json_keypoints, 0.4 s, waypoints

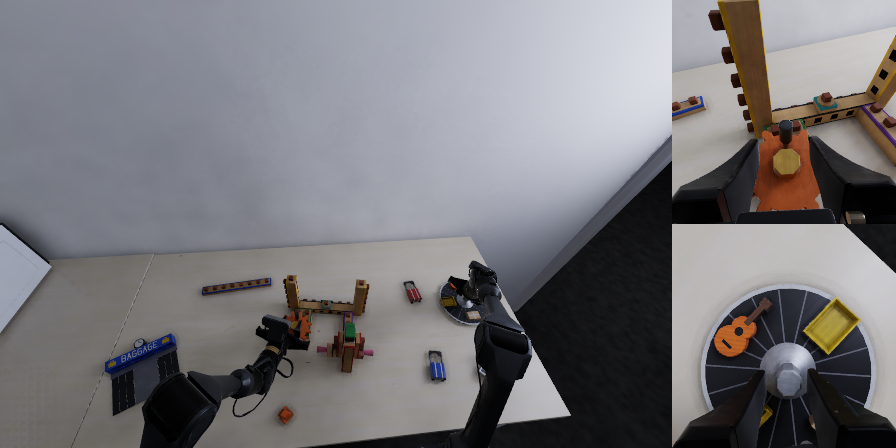R 472 -512 54, 27 -22 -94, -65 -76 -1, 34. L 359 113 105, 85 -28 -44, -31 -95 2, 44. Camera -40 7 971, 69 -4 -72, -3 -100 2
{"right": {"points": [438.8, -485.4, 166.3, 489.1, -491.9, 54.3, 454.0, -533.0, 53.9]}, "left": {"points": [257.3, 147.0, 157.9, 349.3, 82.2, 105.3, 369.3, 143.4, 104.3]}}

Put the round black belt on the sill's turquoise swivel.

{"right": {"points": [444.5, -491.5, 156.1, 496.7, -499.2, 45.0, 461.3, -540.5, 44.5]}, "left": {"points": [216.3, 174.9, 174.9, 294.7, 97.8, 116.8, 323.7, 155.8, 115.3]}}
